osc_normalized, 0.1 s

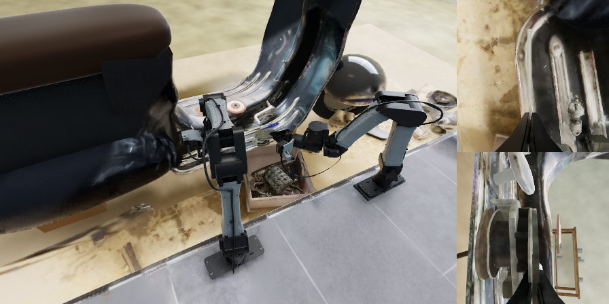R 331 -1 75, 80 58 -16, 20 -1 98, 6. L 359 312 76, 4 40 -92, 99 -14 -2, 3. Camera -217 462 769, 59 -28 -76, -43 -90 0

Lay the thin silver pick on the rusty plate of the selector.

[0.008, -0.011, 0.021, 0.161, 0.110, -0.042, 1.00, -0.014, -0.030, 0.051, 0.014, -0.006, -0.108, 1.00]
